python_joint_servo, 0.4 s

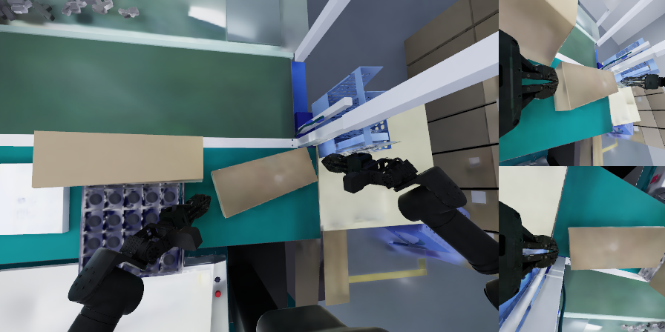R joints -13 -63 42 -114 20 16 50, 392 -238 138, 25 31 -92, 90 26 34, 0. L joints 41 51 -2 -119 -8 -2 -29, 273 188 130, 42 -63 -65, -91 -25 -34, 0. Camera 303 194 875, 10 -20 -98, -3 -98 19
right.servo_j([-0.233, -1.097, 0.726, -1.989, 0.344, 0.273, 0.866])
right.gripper.move(0.000)
left.servo_j([0.716, 0.895, -0.036, -2.070, -0.142, -0.038, -0.502])
left.gripper.move(0.000)

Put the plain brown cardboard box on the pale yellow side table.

right.servo_j([-0.240, -0.983, 0.791, -1.913, 0.428, 0.281, 0.842])
left.servo_j([0.570, 0.819, -0.183, -1.932, -0.209, -0.079, -0.478])
